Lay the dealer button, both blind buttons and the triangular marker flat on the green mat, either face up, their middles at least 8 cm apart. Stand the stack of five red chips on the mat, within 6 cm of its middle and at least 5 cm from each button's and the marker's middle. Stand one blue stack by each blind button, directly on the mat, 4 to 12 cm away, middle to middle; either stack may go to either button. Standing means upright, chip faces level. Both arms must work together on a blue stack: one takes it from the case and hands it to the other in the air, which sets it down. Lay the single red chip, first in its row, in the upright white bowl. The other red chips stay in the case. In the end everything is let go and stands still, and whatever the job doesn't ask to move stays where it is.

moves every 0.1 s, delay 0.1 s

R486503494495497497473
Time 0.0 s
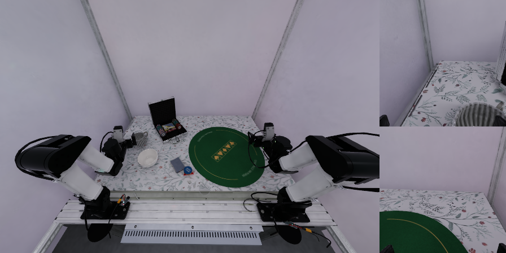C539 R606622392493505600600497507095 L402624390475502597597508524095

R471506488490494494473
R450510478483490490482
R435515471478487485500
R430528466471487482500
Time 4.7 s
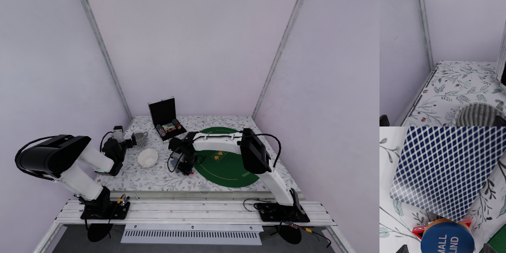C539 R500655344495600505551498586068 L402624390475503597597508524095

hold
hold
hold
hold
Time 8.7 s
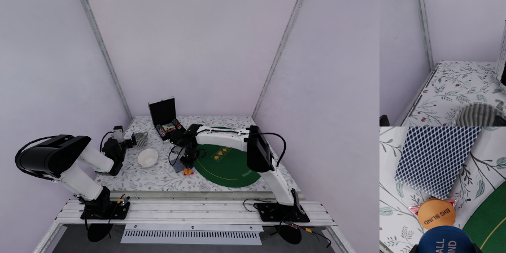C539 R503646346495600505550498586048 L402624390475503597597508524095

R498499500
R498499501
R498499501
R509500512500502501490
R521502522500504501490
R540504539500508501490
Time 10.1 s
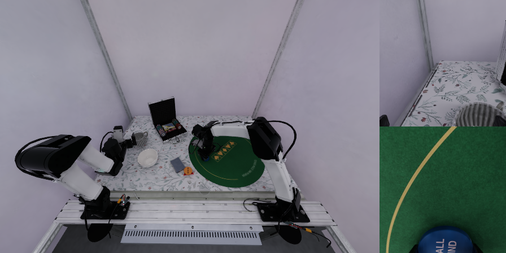C539 R528659367499600503566499575048 L402624390475503597597508524095

R494500502503497503490
R494499501502498503490
R494499501502498502490
R495499501502498502490
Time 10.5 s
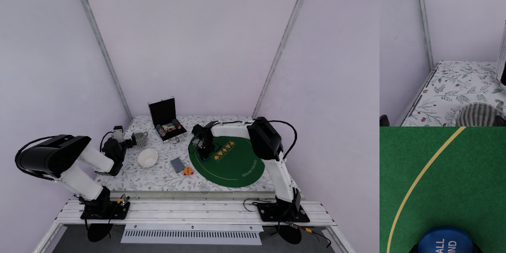C539 R527659368498600504566499575048 L402624390475503597597508524095

R495499501502498502490
R495499501502498502490
R496499500
R497499499
R497499500
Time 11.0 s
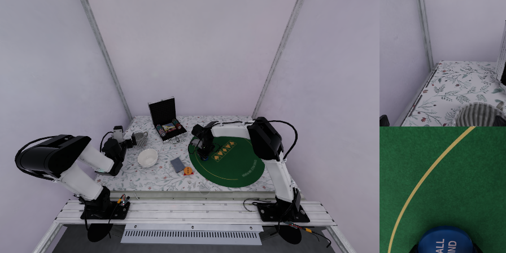C539 R526659368497600505565498576048 L402624390475503597597508524095

R498499500
R498499500
hold
hold
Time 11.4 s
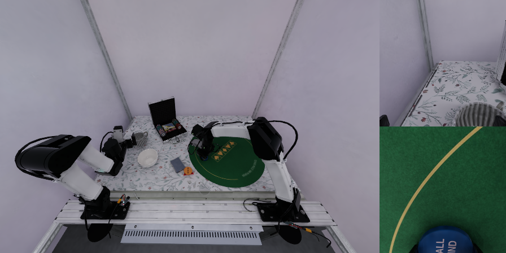C539 R526659368496600506564498577048 L402624390475503597597508524095

hold
R500500499499500500521
R500500499499500500521
R501499499499500500518
R504499499
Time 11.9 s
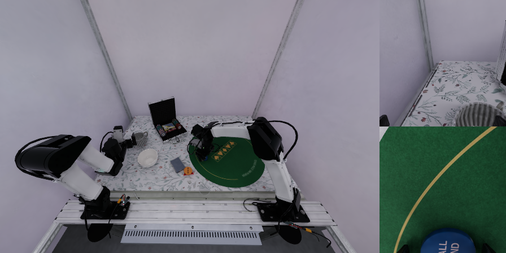C539 R525659368494600506564499577067 L402624390475503597597508524095

R505500499
R505500500
R505486499
R504473499
R487466485500498498500
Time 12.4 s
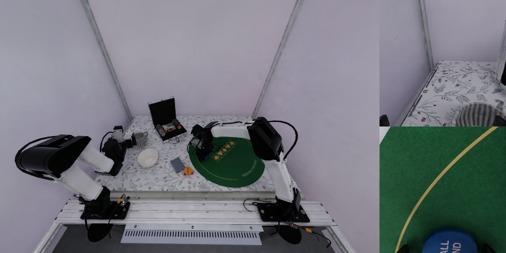C539 R525658368495600505564500577067 L402624390475503597597508524095

R469460473501495500500
R454467457501492500500
R448475445500491500500
R455484450500494498500
